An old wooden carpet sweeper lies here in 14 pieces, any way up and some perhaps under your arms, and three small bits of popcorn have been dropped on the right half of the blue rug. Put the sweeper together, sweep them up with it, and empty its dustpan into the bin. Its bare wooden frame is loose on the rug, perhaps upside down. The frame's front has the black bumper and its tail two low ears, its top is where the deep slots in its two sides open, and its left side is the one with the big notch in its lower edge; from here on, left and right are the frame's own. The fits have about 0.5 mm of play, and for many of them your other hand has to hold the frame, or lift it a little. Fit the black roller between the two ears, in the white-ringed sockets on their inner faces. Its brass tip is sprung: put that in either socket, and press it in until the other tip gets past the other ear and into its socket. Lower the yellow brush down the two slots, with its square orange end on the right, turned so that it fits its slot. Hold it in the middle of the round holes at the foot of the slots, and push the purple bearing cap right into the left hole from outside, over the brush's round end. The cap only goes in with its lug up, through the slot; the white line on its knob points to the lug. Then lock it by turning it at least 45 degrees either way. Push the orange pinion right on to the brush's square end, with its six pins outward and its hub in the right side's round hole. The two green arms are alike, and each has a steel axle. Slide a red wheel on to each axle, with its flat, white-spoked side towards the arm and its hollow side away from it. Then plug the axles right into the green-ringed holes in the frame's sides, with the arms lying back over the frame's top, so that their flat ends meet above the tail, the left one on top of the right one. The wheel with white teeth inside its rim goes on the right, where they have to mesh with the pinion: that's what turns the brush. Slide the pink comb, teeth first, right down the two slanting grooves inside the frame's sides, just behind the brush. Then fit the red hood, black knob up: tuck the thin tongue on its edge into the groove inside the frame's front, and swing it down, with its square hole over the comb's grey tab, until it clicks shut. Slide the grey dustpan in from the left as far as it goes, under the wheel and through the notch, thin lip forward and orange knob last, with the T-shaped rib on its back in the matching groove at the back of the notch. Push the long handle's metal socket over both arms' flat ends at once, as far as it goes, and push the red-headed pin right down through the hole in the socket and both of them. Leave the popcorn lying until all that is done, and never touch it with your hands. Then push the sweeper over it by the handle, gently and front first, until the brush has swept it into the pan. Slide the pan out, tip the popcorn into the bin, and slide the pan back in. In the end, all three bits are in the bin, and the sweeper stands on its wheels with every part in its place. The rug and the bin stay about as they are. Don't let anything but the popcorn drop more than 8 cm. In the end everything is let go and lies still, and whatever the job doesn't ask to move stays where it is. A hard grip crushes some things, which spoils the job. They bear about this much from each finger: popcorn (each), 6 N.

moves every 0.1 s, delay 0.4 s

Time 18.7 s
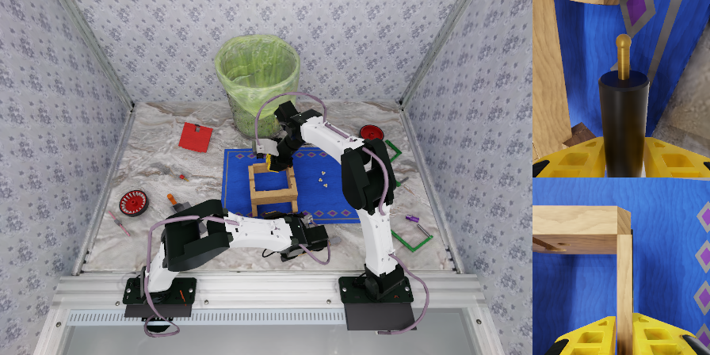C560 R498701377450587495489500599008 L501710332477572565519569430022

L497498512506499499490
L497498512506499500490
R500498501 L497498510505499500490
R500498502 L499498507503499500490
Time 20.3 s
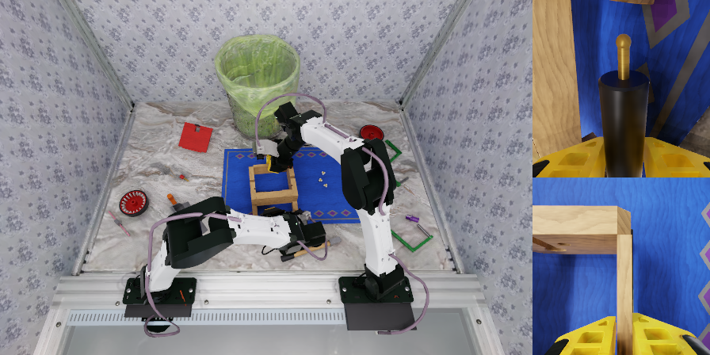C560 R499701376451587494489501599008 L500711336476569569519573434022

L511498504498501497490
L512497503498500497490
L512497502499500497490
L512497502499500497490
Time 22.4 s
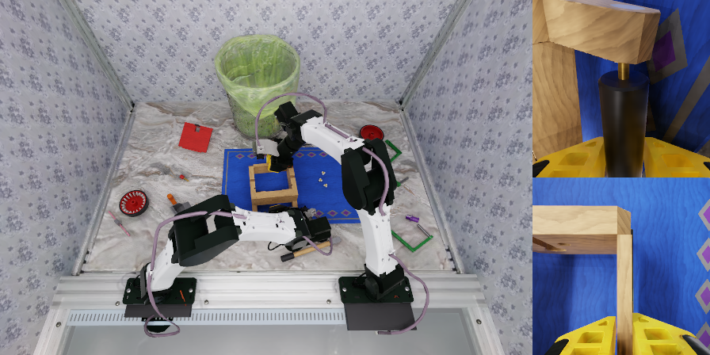C560 R499701376451587495489500599008 L504711338477570568518572433022

L506501502501500498490
L508501503
L511501504501500497490
L512501505502501496490
R498499500 L514500505502501495490
R497499500 L515500506502501495490
R497499499 L517501507502501494490
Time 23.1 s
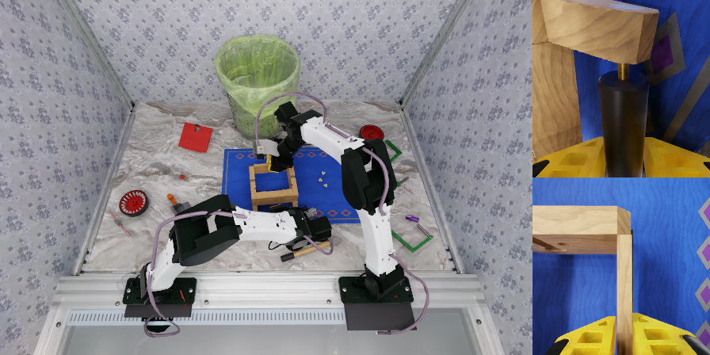C560 R499701376452587495489500599008 L504712338477570567518571432022

R497499499 L515500506502501495490
R498499500 L513500505502501495490
R498499499 L512500504502501495490
R498499499 L512500504502500495490
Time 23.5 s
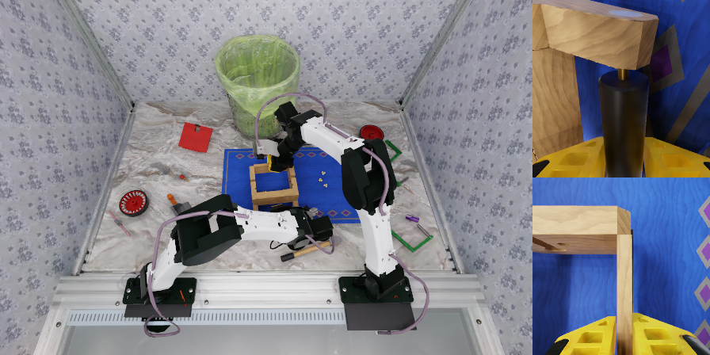C560 R499701377452588495489499599008 L505712339477570567518571432022

R498499499 L512500504502500495490
R498499499 L512500504502501495490
R498499499 L509500503502501495490
R498499499 L509500503502500495490
R498499499 L507500503502500496490
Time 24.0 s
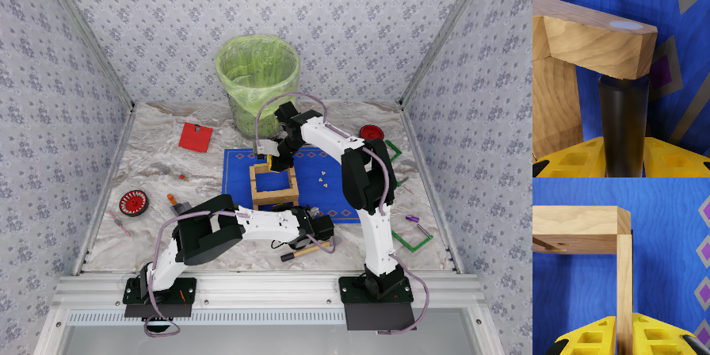C560 R499701377452588496489499599008 L506712339477570567518571432022

R497499498 L507500502502500496490
R496499498 L506500502502500496490
R496499498 L505499502502500497490
R496499498 L504499502502500497490
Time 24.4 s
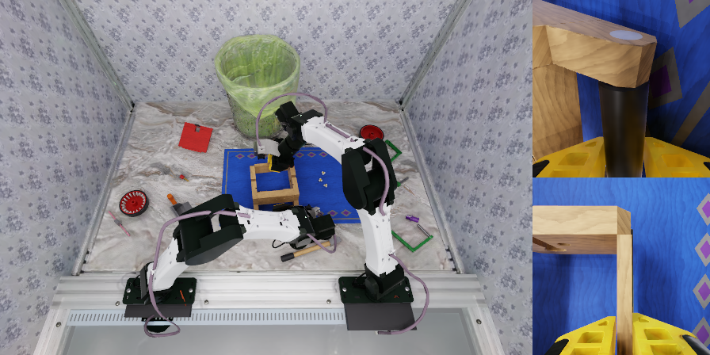C560 R500701377452588496490499599008 L507712340478570568519571432022

R496499498 L504499502501500497490
R496499498 L503499502
R496499498 L503498502
R496499498 L503498501
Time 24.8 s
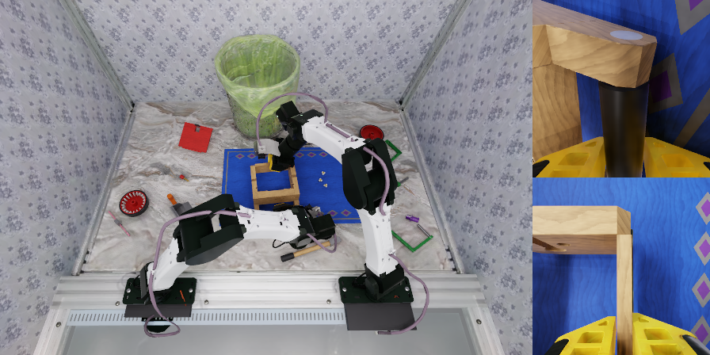C560 R500701377452588496489499599008 L508712340479570568519571432022

R496499498 L503498501
R496499498 L503498501
R496499498 L503498501
R496499498 L503498501
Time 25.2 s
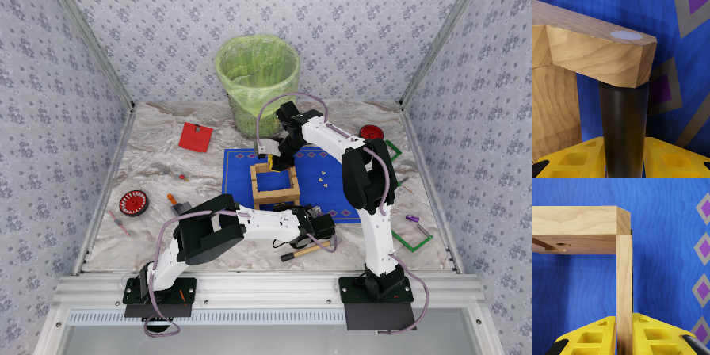C560 R500701377452588496489499599008 L508713340479570568520571432022

R496499498 L503498501
R496499498 L503498501
R496499498 L503498501
R496499498 L503498501502502498490
R496499498 L503498502502505499490
R496499498 L502498503502507499490
R496499498 L501498504502508499490
R496499498 L501498503502508499490
R496499499 L501498503502509500490
R495499499 L501498503502509500490
R495499499 L501498503501509500490
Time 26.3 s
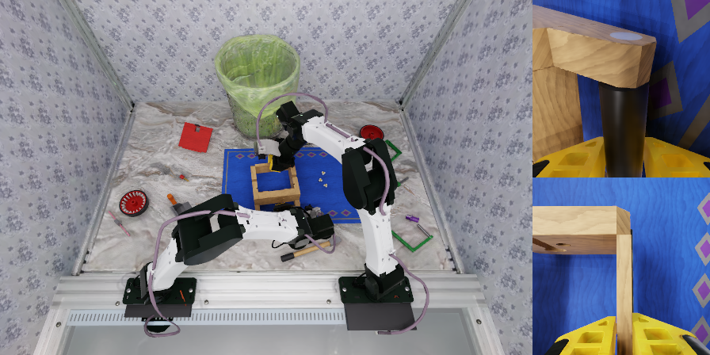C560 R500701377452588496488499599008 L508713341482569570518572433022

R495499500 L500498502500506500490
R495499500 L500499501499504500490
R495499500
R494499500
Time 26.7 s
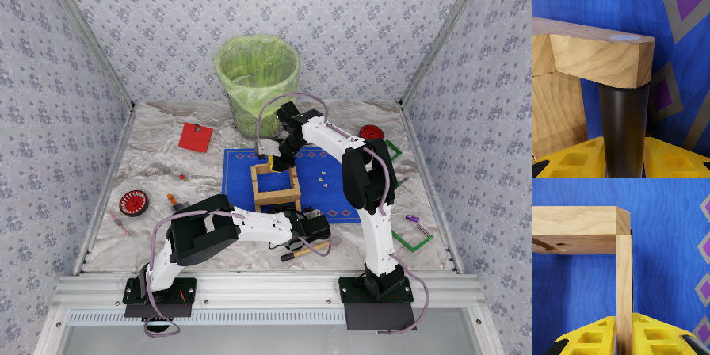C560 R500701377453588495488499599008 L509712341488567573512574434021

R494499500
R494499500
R494499500
R494499500
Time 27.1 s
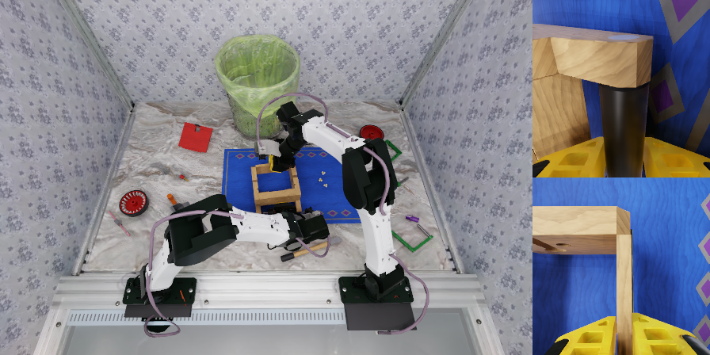C560 R501702377453588495488499599008 L509712342490566574509575434021

R494498500
R494499500
R494498500
R494499500
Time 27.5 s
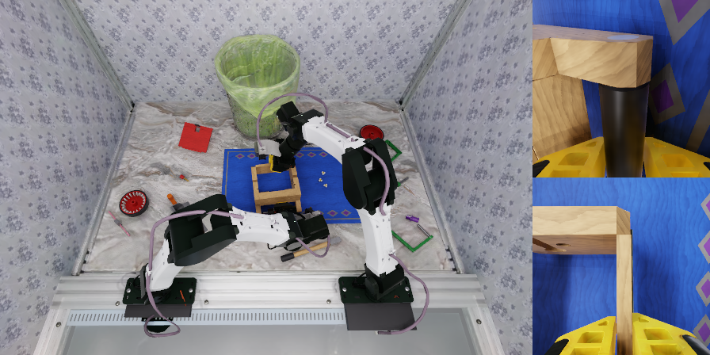C560 R501702377453588495488499599008 L509712342490566574508575434022

R494499500
R494499500 L497500499
R494499500 L494500499
R494499500 L492499499
R494498500 L489499498498501500490
R494499500 L487499498
R494499500 L484499498497500502490
R494499500 L483499497497500503490
R494499500 L481499497497499503490
R495499500 L482499497497499503490
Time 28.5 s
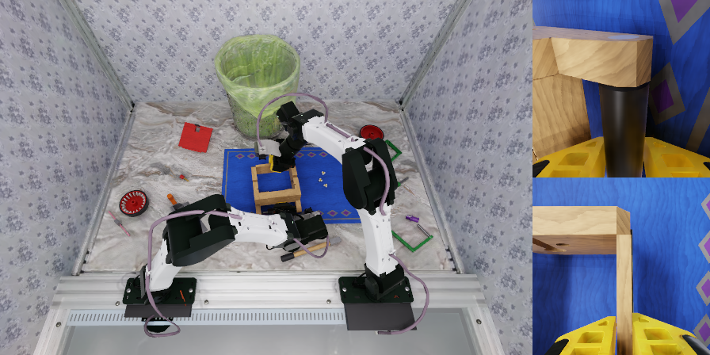C560 R501701376453588495488500599008 L509712342492566575508575435022

R496500499 L485499497496500503490
R498501499 L487499497496500503490
R498501498 L487499496496500503490
R499501498 L488499496496500503490
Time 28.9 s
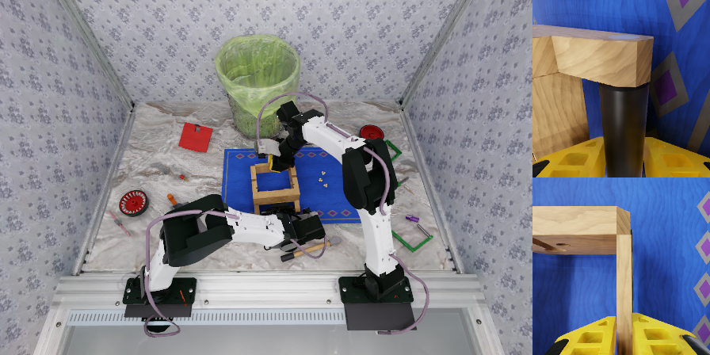C560 R500701377452587495490500600008 L508712342493565575509576435022

L488499496496500503490
R501501499 L490499496497500503490
R504502499 L493499496497500503490
R505502499 L494499497498500503490
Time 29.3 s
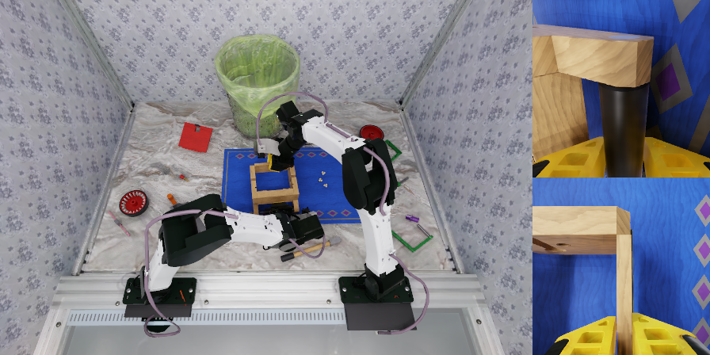C560 R499701377451587496490500600008 L507712342492565575508576435022

R505502500 L496499497
R505503500 L497500497
R505503500 L499500498
R505503500
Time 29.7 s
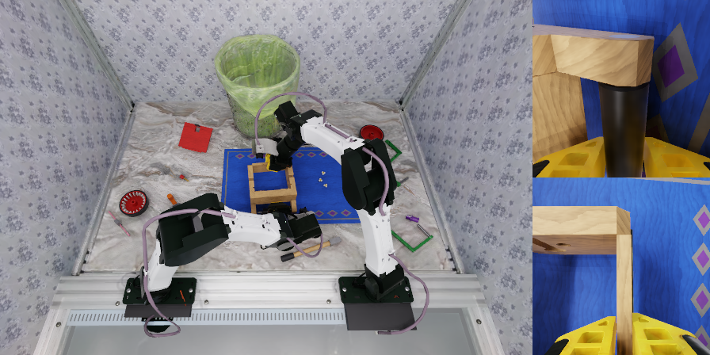C560 R498700377449586496490499599008 L505712342492566574508575434022

R505502500
R505502500
R505502500
R505502500 L501500499
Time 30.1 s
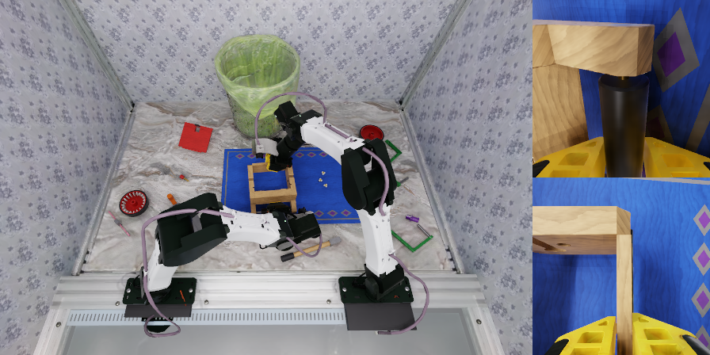C560 R498700377449586495490499599008 L504712342490567574507574433022

R505502500 L502500498500501500490
R504502500 L502500497
R504502500 L502499496500502501490
R504502500 L502499496
R504502500 L502499496
R504502501 L502499497501502502490
R503501501 L501499497501502503490
R502501501 L501499497501502503490
L500498498501502503490
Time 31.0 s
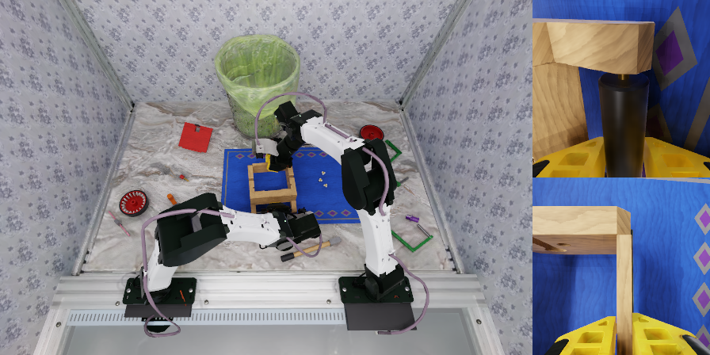C560 R498701377450586495490500600008 L504712341491567573507574433022

L500499498501502503490
L500499499501501503490
hold
R499500502
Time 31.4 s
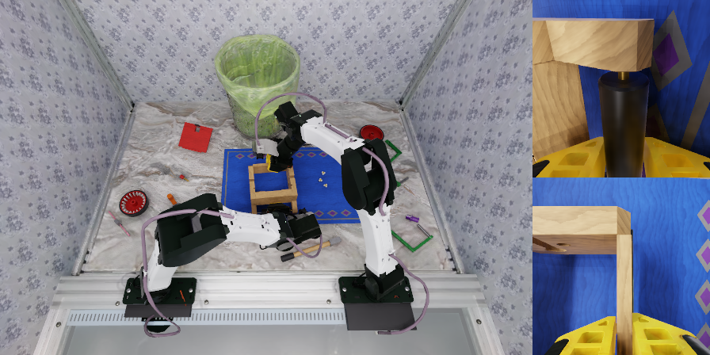C560 R498701376451587495490500600008 L504712341491567573506574433022

R499500503
R498500503 L498500501
R498500503 L498500501
R498500503 L498500501
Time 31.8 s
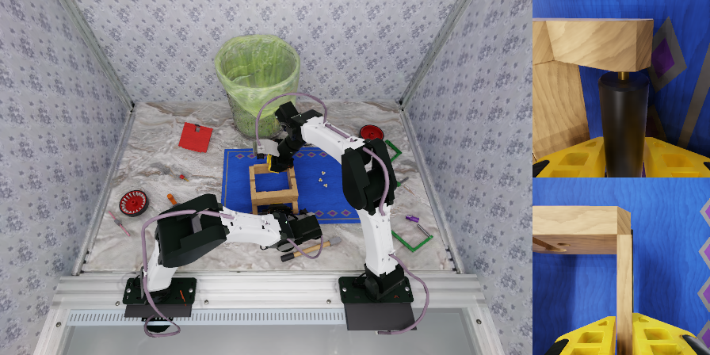C560 R499701376451587494490501600008 L505711341491567573506574433022

R498500503
R499500504 L498500501
R499500503
R499500503 L496500503
R499500503 L494500504
R499500502 L493500504501499501490
R499500502 L491500505
R499500502 L490500504
R499500502 L489500504
R499500502 L489500504
R500500502 L489501504
L490501504
L490501503
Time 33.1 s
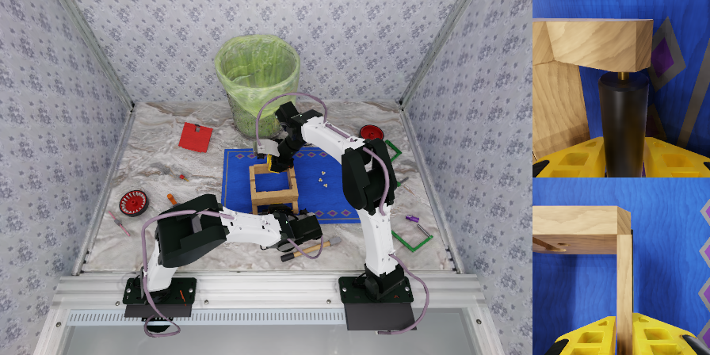C560 R499701376451587494490502600008 L505711341491567573506574433022

L493500502
R501501500 L494500501
R502502499 L498499499
R502502499 L499499499
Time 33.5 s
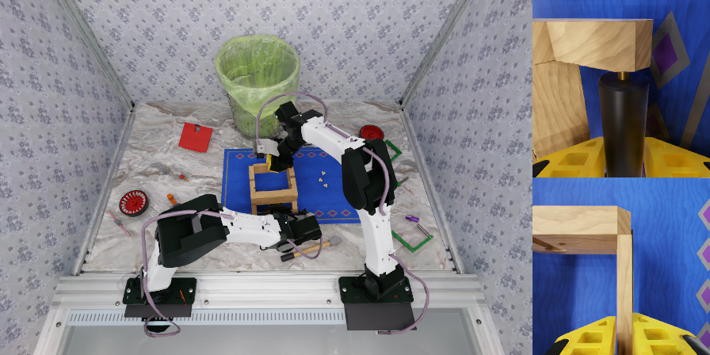C560 R499701376450586495490501600008 L504711341491566575505575434022

R502502499
R502502499
R503502499
R502502499
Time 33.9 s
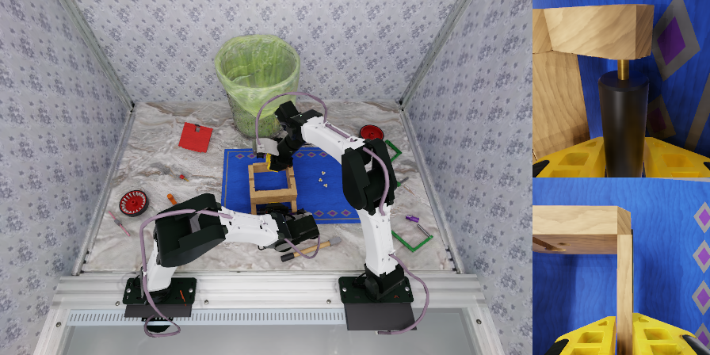C560 R498700377450586495490500600008 L503711341490566575505575434022

R502502499
R502502499 L499500499500500499515
R502502500 L499500499500500499515
R502502500 L499500500501500499513
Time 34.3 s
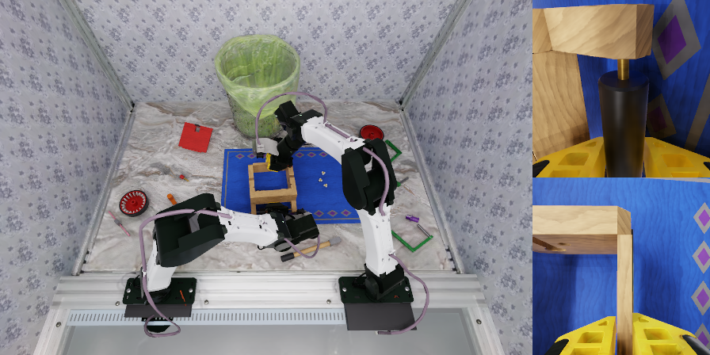C560 R498700377449586495490500600008 L503711341490566574505575434022

L502502500
R499500498496502501493 L502503501
R499500498496503501493 L503502501
R499500498496502501493 L501498494500500499500
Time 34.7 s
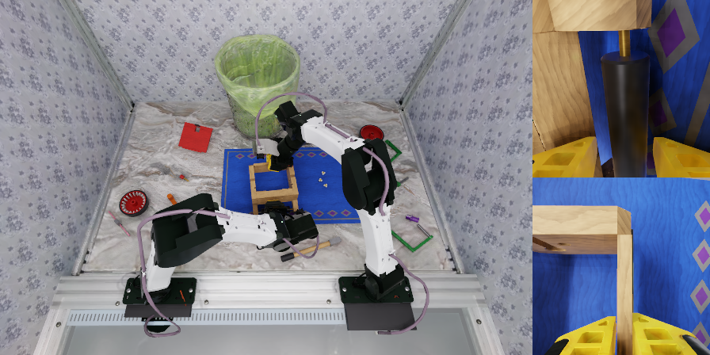C560 R499701377451587496488498599008 L502711341491566574504575434035

R498500498497502501493 L499493487
R495503496497501501493 L493484478
R493506495497500501493 L489476469
R492508494496498501493 L486475474497501492500
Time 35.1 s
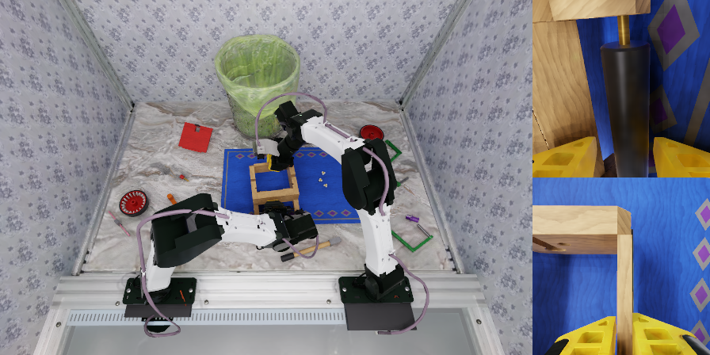C560 R499701377452588496488498599008 L502711341491566574503575433035

R491510494496498501493 L482480485495501486500
R492506495497498502524 L481489494491502481500
R494502496499498502524 L489493498489503477500
R501496498499499501519 L499493501488506473500
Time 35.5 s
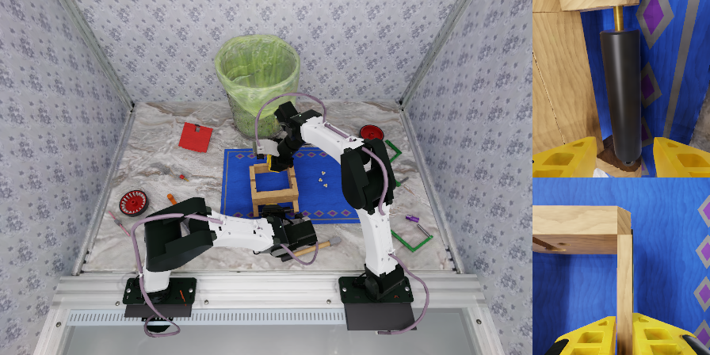C560 R499702377452588495489500599008 L500707335492567574503574433035

R508492502 L505492500488508471500
R516480503 L508491499489509470500
R521470503 L510489498489510470500
R521476502 L515490498492509476500
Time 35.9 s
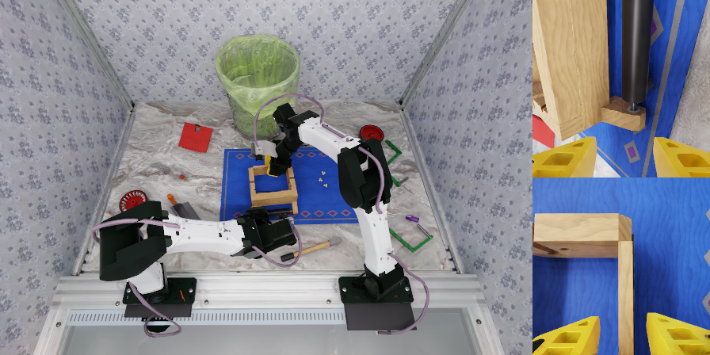C560 R498703376451587492488502599030 L490703332502573568512568427035

R521468497502500498500 L515488499493510476500
R519461489502501497500 L514487498493510474500
R515461489504501498500 L511488499494508478500
R524464487505503496500 L513485499495509478500
